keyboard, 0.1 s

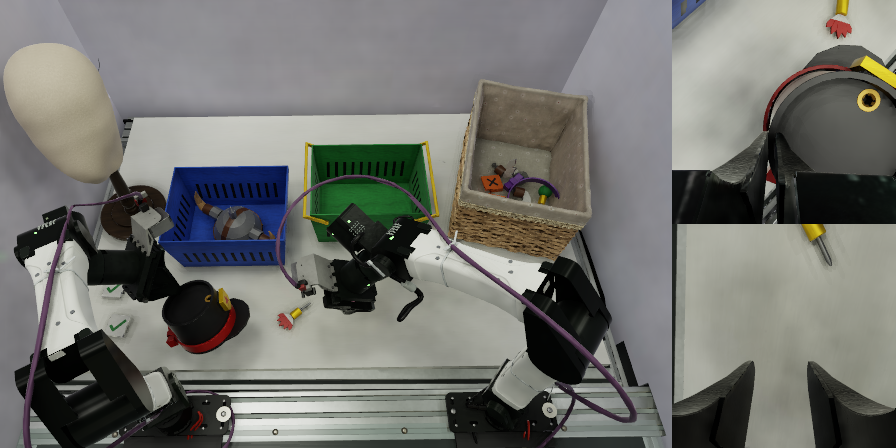R 12 840 350, -51 86 -8, -17 -1 98, 37. L -300 784 358, 65 68 34, 69 -33 -65, 5. Camera 941, 0 85 53, 100 0 0

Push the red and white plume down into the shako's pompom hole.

R> a7 f2 q2 l2 x1 L> a8 r2 w12 q1 x5
